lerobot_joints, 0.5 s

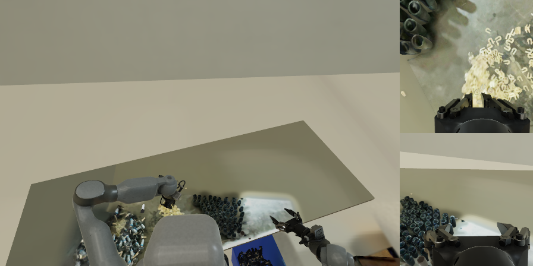R joints 41 -55 -64 123 56 -32 -52, 290 -458 238, 75 31 -58, 37 -93 -1, 89. L joints 139 61 -87 -101 -19 30 59, 420 99 38, -1 0 -100, -84 54 1, 18. Camera -46 -69 1236, 67 -2 -75, -4 -100 -1
{"right_j1.pos": 40.9, "right_j2.pos": -54.9, "right_j3.pos": -64.5, "right_j4.pos": 122.8, "right_j5.pos": 56.1, "right_j6.pos": -32.3, "right_j7.pos": -52.2, "right_grip.pos": 100, "left_j1.pos": 139.5, "left_j2.pos": 60.7, "left_j3.pos": -87.4, "left_j4.pos": -100.6, "left_j5.pos": -19.5, "left_j6.pos": 30.3, "left_j7.pos": 59.0, "left_grip.pos": 20}

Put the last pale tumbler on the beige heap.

{"right_j1.pos": 40.9, "right_j2.pos": -54.9, "right_j3.pos": -64.5, "right_j4.pos": 122.8, "right_j5.pos": 56.1, "right_j6.pos": -32.3, "right_j7.pos": -52.2, "right_grip.pos": 100, "left_j1.pos": 140.9, "left_j2.pos": 70.6, "left_j3.pos": -88.7, "left_j4.pos": -84.1, "left_j5.pos": -26.5, "left_j6.pos": 31.1, "left_j7.pos": 60.2, "left_grip.pos": 19}
